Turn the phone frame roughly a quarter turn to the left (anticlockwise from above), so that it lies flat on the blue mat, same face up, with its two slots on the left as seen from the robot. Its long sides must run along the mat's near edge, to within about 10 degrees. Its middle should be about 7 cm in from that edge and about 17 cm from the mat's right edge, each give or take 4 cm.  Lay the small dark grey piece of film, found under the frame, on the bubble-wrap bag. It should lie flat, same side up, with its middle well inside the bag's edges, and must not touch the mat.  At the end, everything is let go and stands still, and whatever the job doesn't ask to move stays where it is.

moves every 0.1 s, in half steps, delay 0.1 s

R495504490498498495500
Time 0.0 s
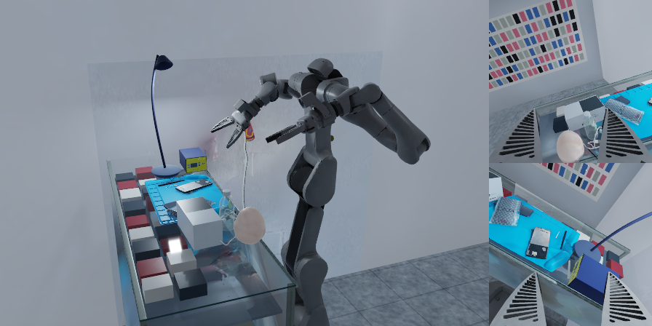C520 R469654760428564473440462571119e555619851 L522613621412537469479527594119e664620645

R490508481497498490500
R485510476496496488500e461456507
R484510473496496488500e463454504
R487516476498496489500
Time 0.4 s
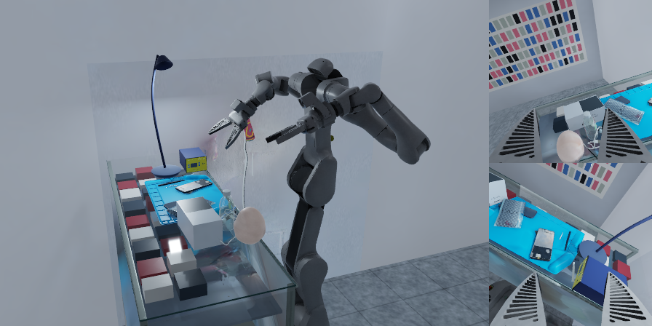C520 R467655756432567470437467570119e551615851 L522613621412537469479527594119e664620645

R492510480497496490500
R492510480497498490492
R487510476496498488492
R486510474496496488500
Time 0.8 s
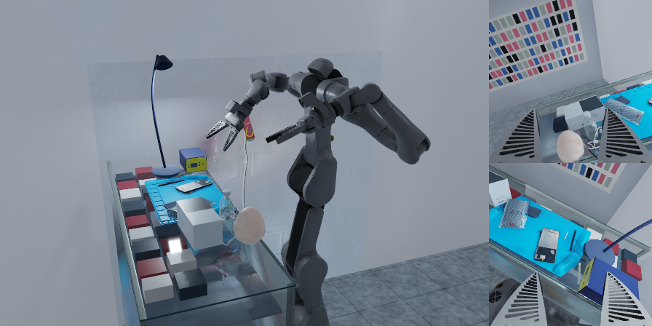C520 R465658751439572467432475569111e544609851 L522613621412537469479527594119e664620645

R485510476496496488500
R488510474496496488500
R488508479497498490500
R488508479497498490500
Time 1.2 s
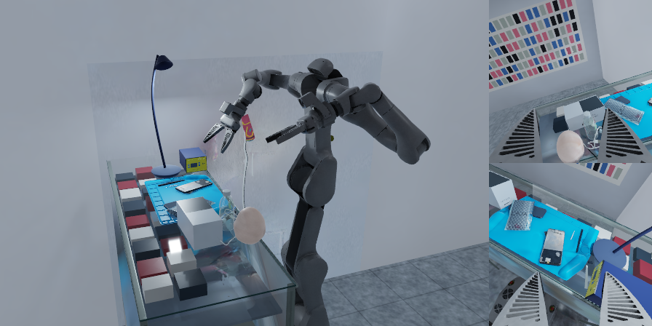C520 R462660747446576464429482568111e537606849 L522613621412537469479527594119e664620645

R489512477495496490500
R487512476495496490500
R482510479495498490500
R481510476498498489500
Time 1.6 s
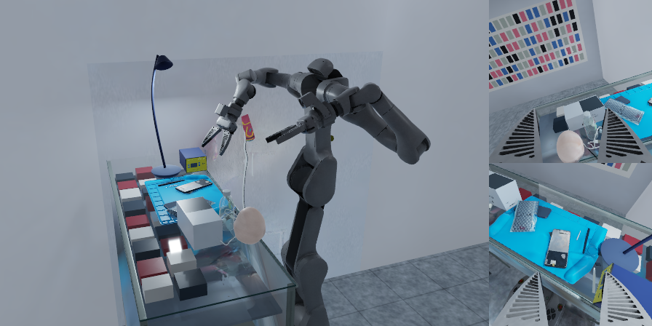C520 R461663742454579460426491567111e532604847 L522613621412537469479527594119e664620645

R485506482498498493500
R471482475497498497493
R461474471498498499493
R458474470500500500500e435508473
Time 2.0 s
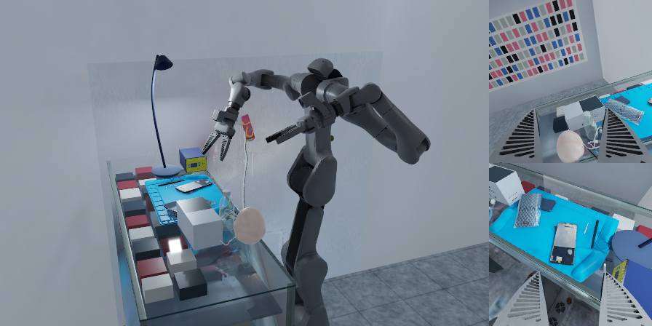C520 R462670740462583460425497566104e526606844 L522613621412537469479527594119e664620645

R456476467500500500500e431512467
R454474462499500497500e428538453
R454474456497498497500e427548444
R462468459e444532455
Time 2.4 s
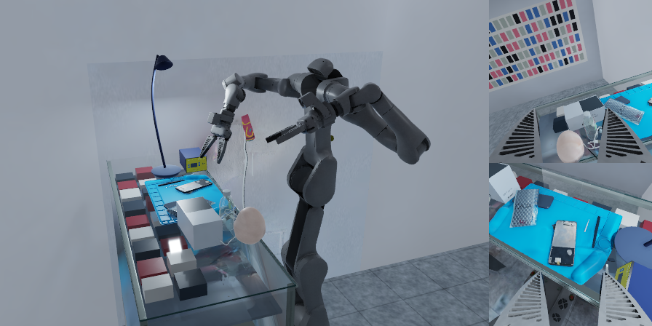C520 R459673738466586462426500567104e518610840 L522613621412537469479527594119e664620645

R467468463499498504500
R483502475505502498500
R481500470503502497500
R481498470504502495500e460494464
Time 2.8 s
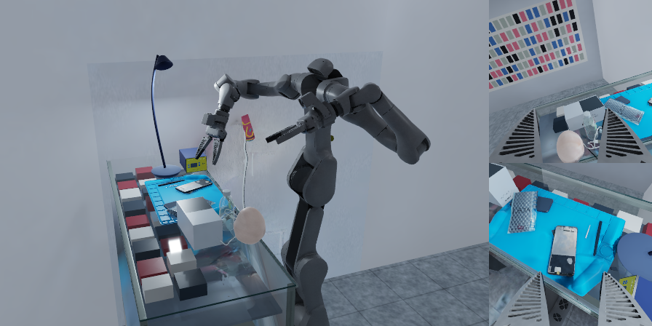C520 R454672732467587464426500567104e508616830 L522613621412537469479527594119e664620645

R484504473506502496500e461486467
R470488472503504499500
R478498473503502497500
R485498482
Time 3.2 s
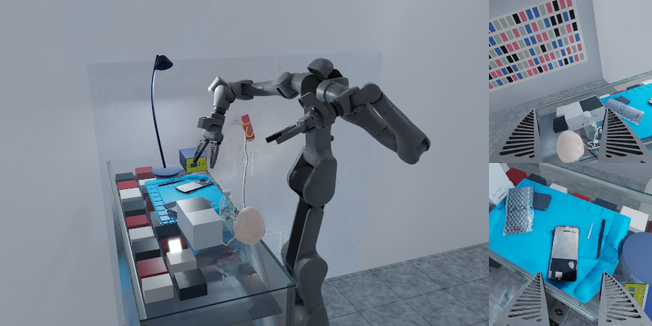C520 R452676728472591469427501568104e501615823 L522613621412537469479527594119e664620645

R481494481502502501491
R486510480504504495491e472472477
R477502475503504497500
R473496473503504497500
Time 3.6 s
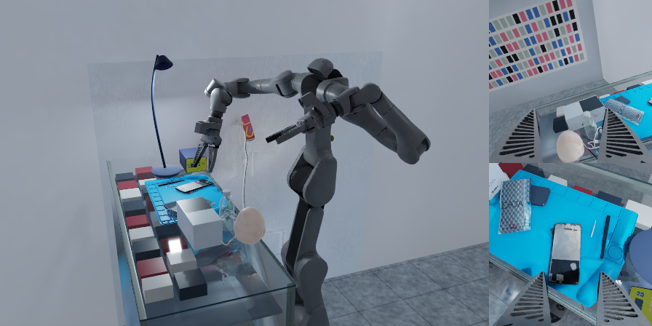C520 R450678725474592472428501570095e497612819 L522613621412537469479527594119e664620645

R484508473506502496500e470474466
R480502474505502498500
R478498473503502497500
R490504481
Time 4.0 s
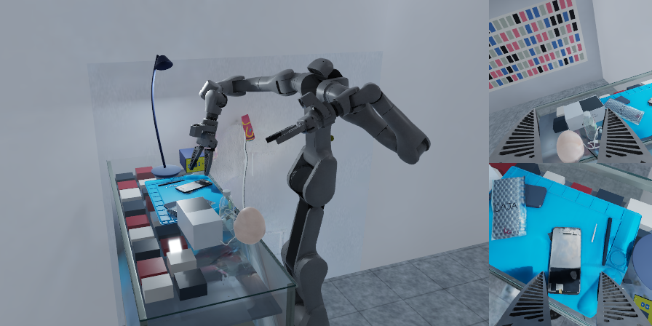C520 R447682721477595477430501571095e492608813 L522613621412537469479527594119e664620645

R493506485503502497500
R494510487504502495500e483470481
R489502483503502497500e481466481
R479492482
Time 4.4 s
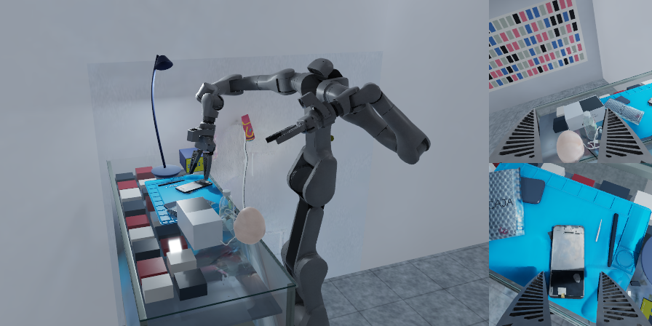C520 R446685719481596480430501572095e489606808 L522613621412537469479527594119e664620645

R487498483502502501500
R491508488
R495506490503502497500e488470485
R496506492e488462487
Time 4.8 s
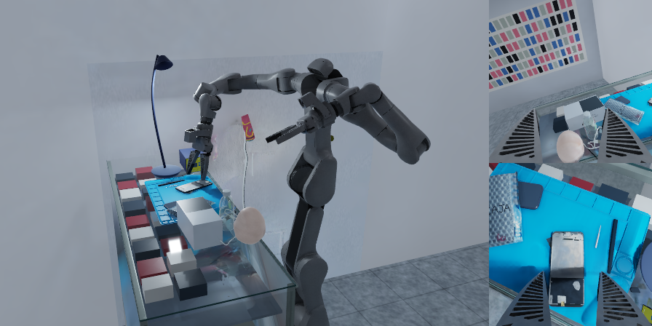C520 R446688718483597483431500572095e487603805 L522613621412537469479527594119e664620645

R483486483
R488494487500500500500
R492504493e492474487
R498504495503500499500e491468488
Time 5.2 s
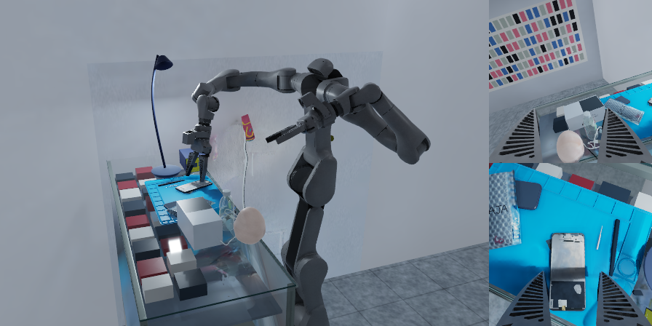C520 R445688716484597483431501573095e485599802 L522613621412537469479527594119e664620645

R484490490
R491494488
R498502493501500498500
R498504495e494472487
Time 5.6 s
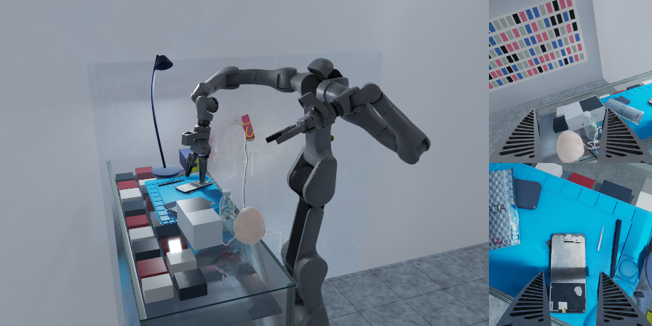C520 R443687715483597484432500573095e484595801 L522613621412537469479527594119e664620645

R501504496503500497500e493466489
R487488489
R493494489
R498502493
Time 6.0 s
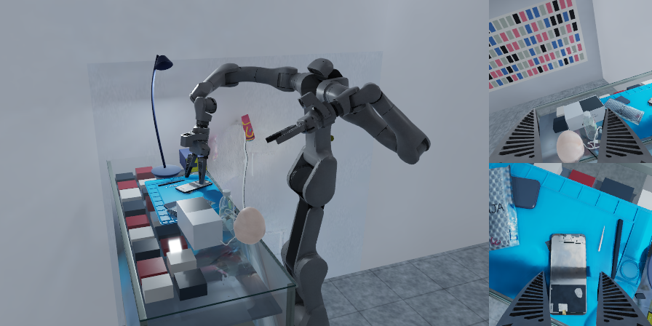C520 R443688714484598485432500573095e483591798 L522613621412537469479527594119e664620645

R498504495501502498500e497480490
R498504495e496476488
R491492488
R496496492
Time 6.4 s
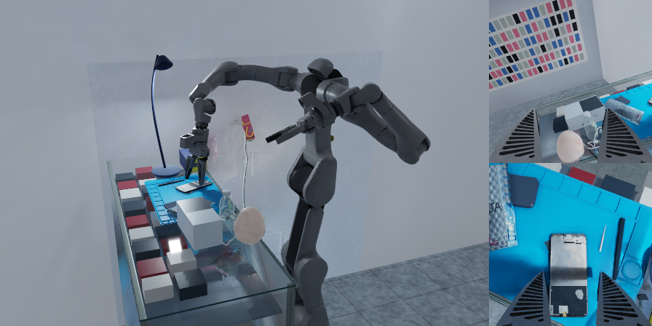C520 R442689713485598486432500573095e483589797 L522613621412537469479527594119e664620645

hold
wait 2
R501504498
R501508496
R501512496
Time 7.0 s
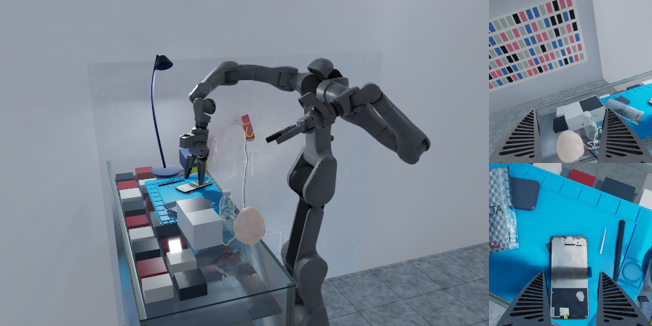C520 R442689712484598485432500574095e482589796 L522613621412537469479527594119e664620645

R501514498
R500512500e498492493
R500512500e498490493
R493502495
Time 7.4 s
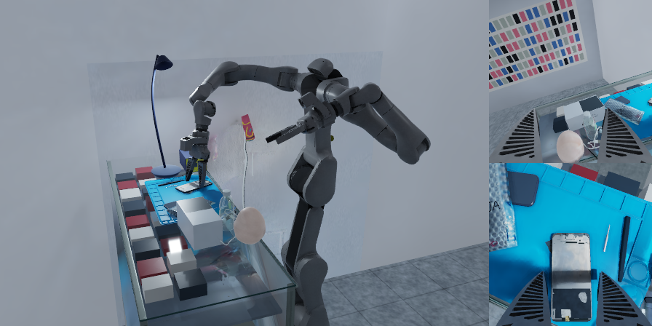C520 R443692712485598486433501574095e482589796 L522613621412537469479527594119e664620645

R495504496
R498506499
R500508500
R499508502
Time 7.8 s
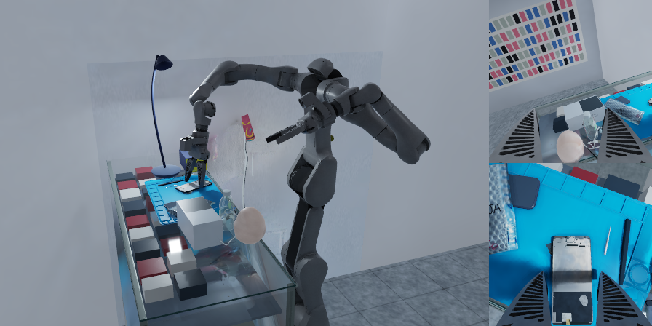C520 R443692711485598485433501574095e482589795 L522613621412537469479527594119e664620645

R500510500
R500510500
R500510500e498492495
R499508502e498492495
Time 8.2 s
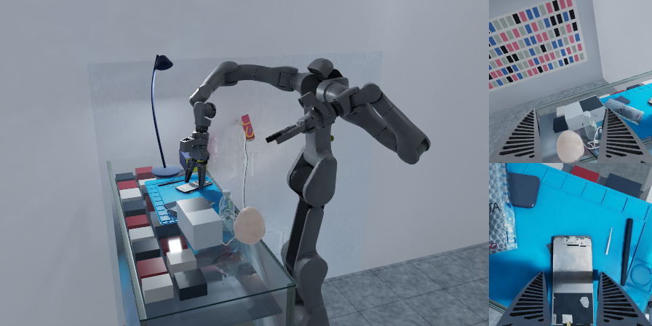C520 R443694711485598486432501574095e482589795 L522613621412537469479527594119e664620645

R494502498
R496504499
R498506499
R500506500
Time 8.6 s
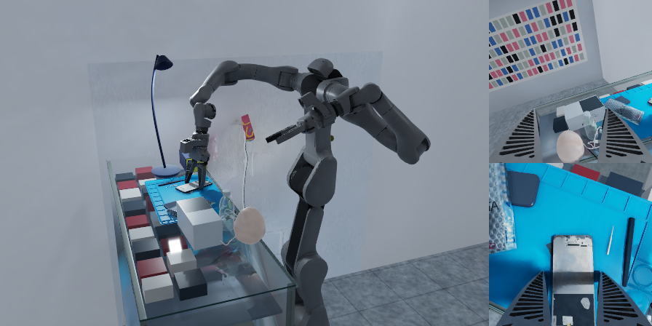C520 R443694711485598485432501574095e482588795 L522613621412537469479527594119e664620645

R499506502
R499506502
R499506502
R499506502
R499504502
R499504502
R499506502
R499500502502500501495
R499492502502500501495
R500494500500500500490
R499498502500500500490
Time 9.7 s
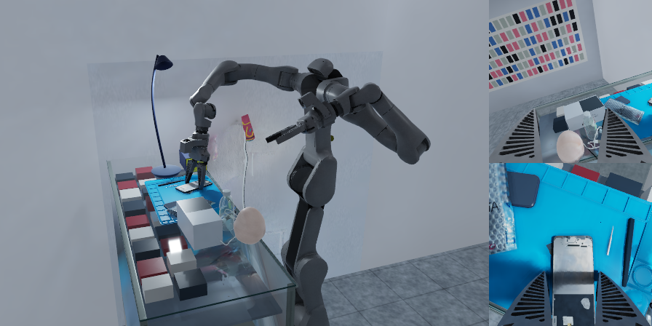C520 R443693711484598486433500574088e482588794 L522613621412537469479527594119e664620645

R501500503500500500490
R501500503500500500490
R501500503500500500490
R501500503500500500490
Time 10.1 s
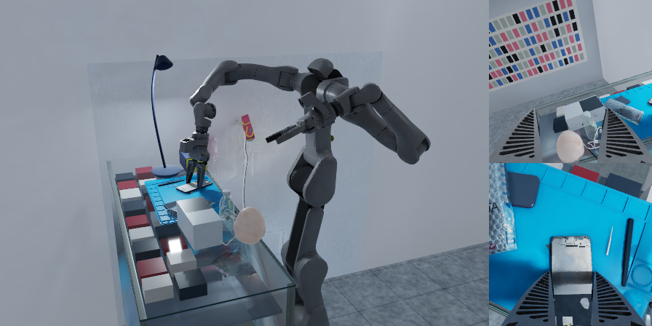C520 R443693711484598486433500574073e482588794 L522613621412537469479527594119e664620645

R500500500500500500495
R500500500500500500495
R500500500500500500495
R500500500500500500505
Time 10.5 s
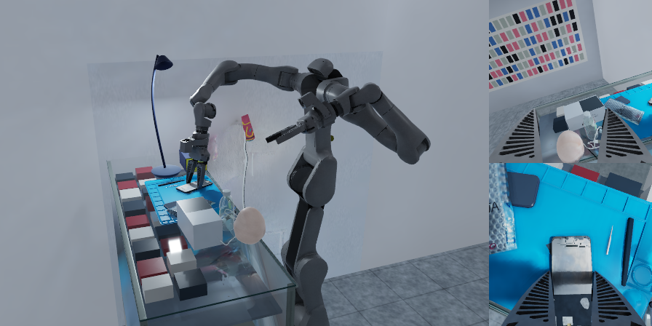C520 R443693711485598486433500574073e482588795 L522613621412537469479527594119e664620645

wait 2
R500490500
R500480500
R503472499
R503470499
R506480496500484500500
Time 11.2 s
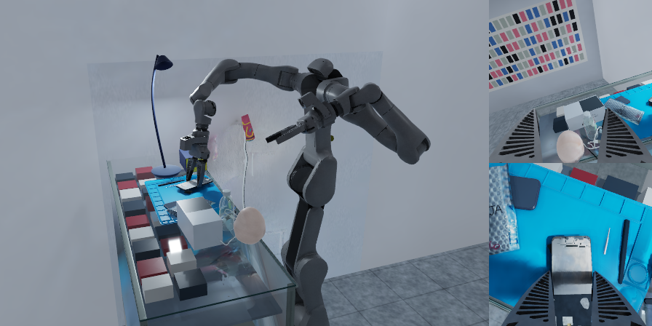C520 R443689711484598486433500574073e482586795 L522613621412537469479527594119e664620645

R508490494500468500500
R511498498502462501500
R517502500503464499500
R520504499501464498500
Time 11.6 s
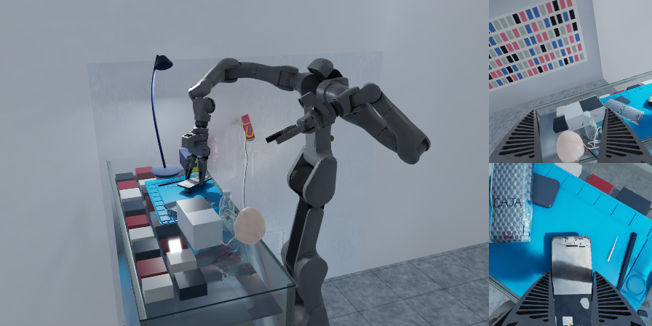C520 R444688710487598483419499558073e482585794 L522613621412537469479527594119e664620645

R518506498501462498500
R521506501501462496500
R521506501501464498500
R520504499501464498500
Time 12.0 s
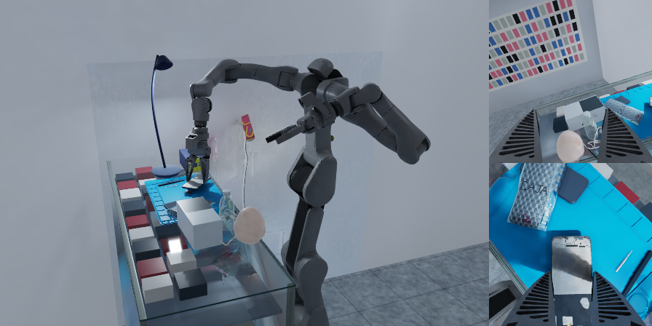C520 R447688709493598480406500534073e482586794 L522613621412537469479527594119e664620645

R518502498501464498500e500474500
R515500495500462500500e500470500
R508490484499462504500
R511494487499462502500
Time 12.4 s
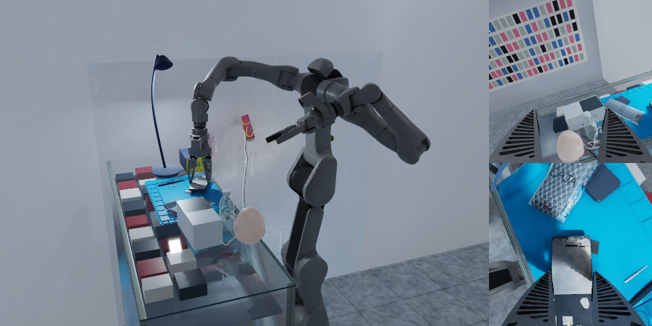C520 R450689710499598480400500505073e482583794 L522613621412537469479527594119e664620645

R514496490498462499500
R509496493498478499500
R507496492499478502500
R508500496500470500500
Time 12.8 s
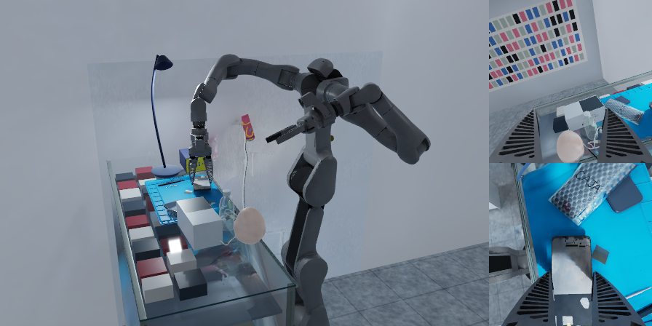C520 R452689709503598480401500484073e482580794 L522613621412537469479527594119e664620645

R508498494500478500500
R502500494499490502500
R501506498500494500500
R502508501500494500500
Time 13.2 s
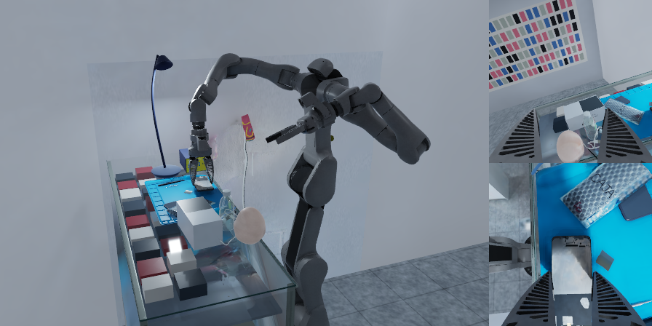C520 R453689708506598480403500474073e482579794 L522613621412537469479527594119e664620645

R502510501
R504510501500496500500
R504510501
R504508501501496498500
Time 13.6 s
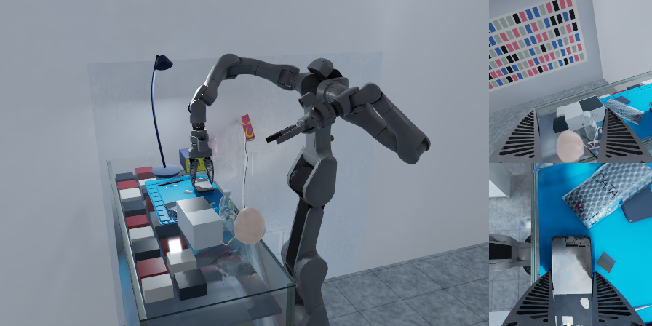C520 R453691708505598480404499472073e482580794 L522613621412537469479527594119e664620645

R504508501
R502508501500496500500
R502510501
R504510501500496500500
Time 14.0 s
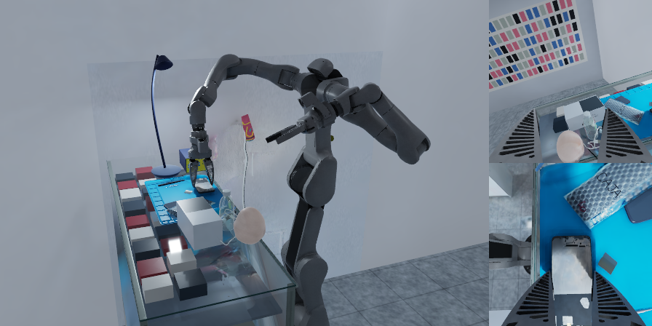C520 R454692708506598480405500470073e482580794 L522613621412537469479527594119e664620645

R503508503502494501500
R504508501
R504508499e500512500
R502508501500496500500e499512502
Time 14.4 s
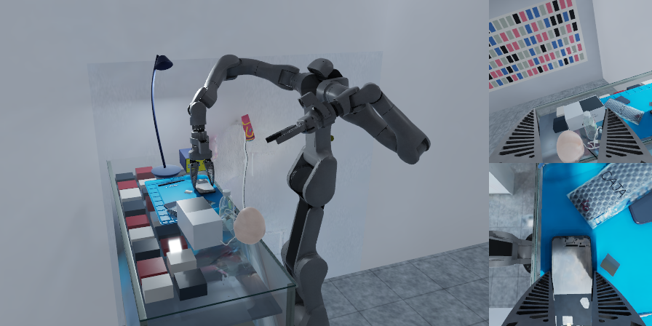C520 R454693708506598480405499467073e482581794 L522613621412537469479527594119e664620645

R502506505
R501504503
R501504503
R501502504
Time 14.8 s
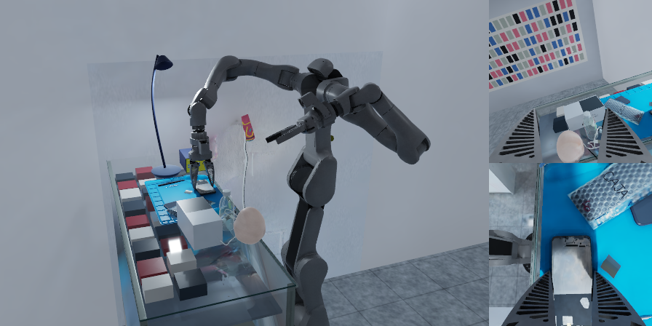C520 R454693708507598480406500466073e482582794 L522613621412537469479527594119e664620645

hold
hold
hold
hold
R500500500500500500514
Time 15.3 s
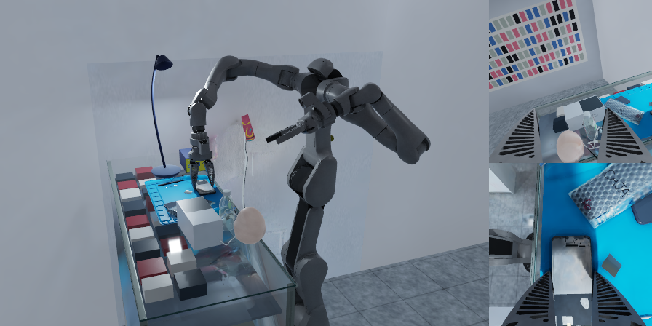C520 R454693708507598480406500466073e482582794 L522613621412537469479527594119e664620645

R500500500500500500511
R500500500500500500506
hold
hold
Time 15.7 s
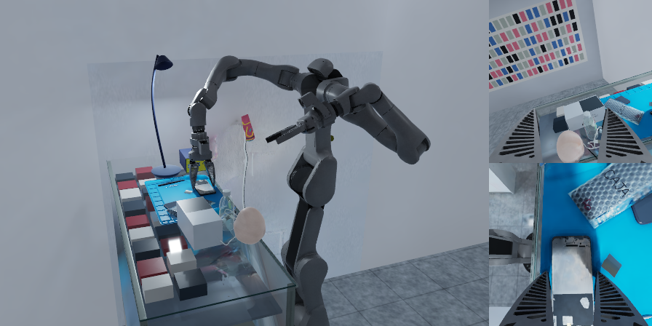C520 R454693708507598480406500466083e482582794 L522613621412537469479527594119e664620645

hold
R497480497500502500500
R495460496500504500500
R486466486500518500495
R480484480501530498495
R483500488503524499494
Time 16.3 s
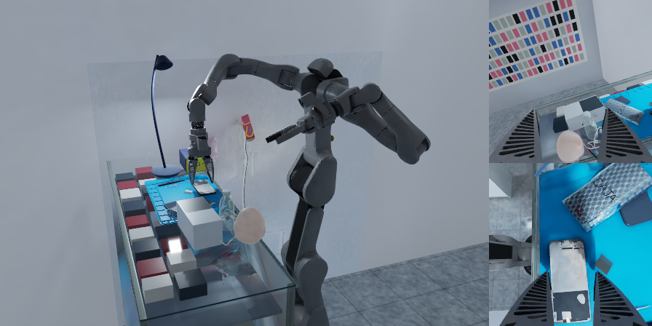C520 R452688706505598480403500474079e482580793 L522613621412537469479527594119e664620645

R484506490503522499490
R482504485502526501491
R484504486502526501500
R490506488503524499492
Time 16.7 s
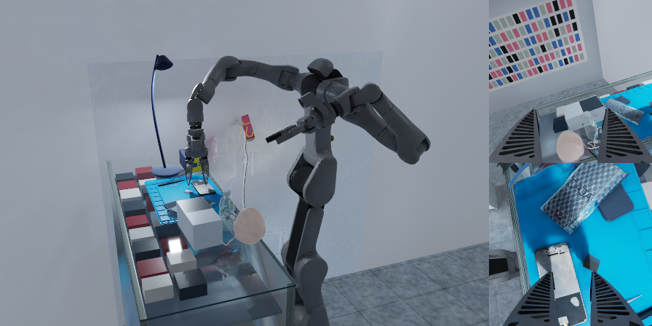C520 R448688703501598480400500491067e481582788 L522613621412537469479527594119e664620645

R487506489503522499495
R489506490503520499500
R493506491501518498500
R494506492501516498490
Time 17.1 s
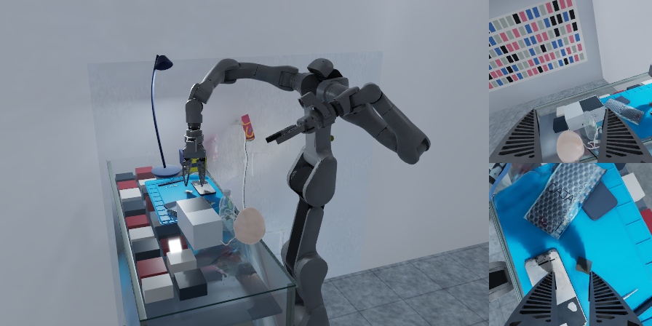C520 R444689700498598481400500508061e480585783 L522613621412537469479527594119e664620645

R494504494503516499495
R494504492503514499495
R496504492501512498500
R496504492501512498500
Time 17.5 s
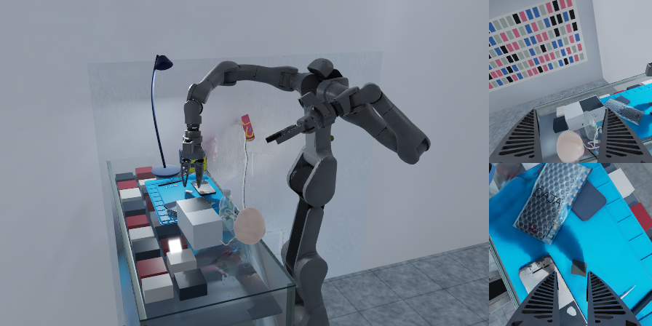C520 R442689699496598481401500517053e480587780 L522613621412537469479527594119e664620645

R498502495501510498500e500486483
R499502496501508498500e501480485
R490490488499506502495
R493494489500506500495
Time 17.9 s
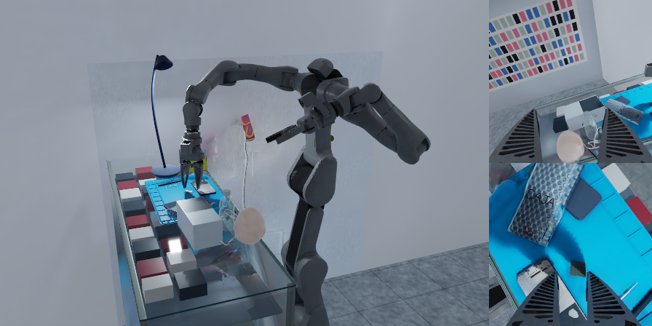C520 R441690698496598482403500524049e480586777 L522613621412537469479527594119e664620645

R496498492500506500495
R498500493500506500500
R501502496501506498500e500486487
R501502496501506498500e500482487
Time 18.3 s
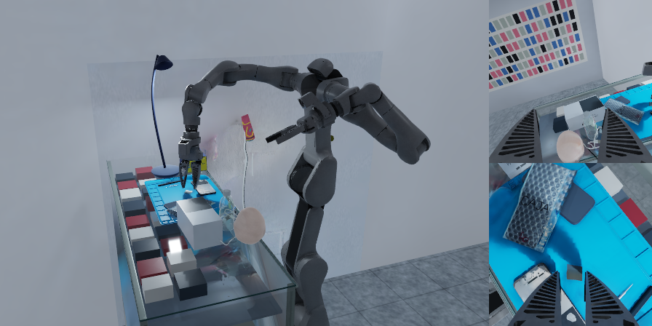C520 R441691698496599483404501528044e481585775 L522613621412537469479527594119e664620645

R491490488499506502500
R495494490499506502500
R498498495500506500500
R500500494501506498500
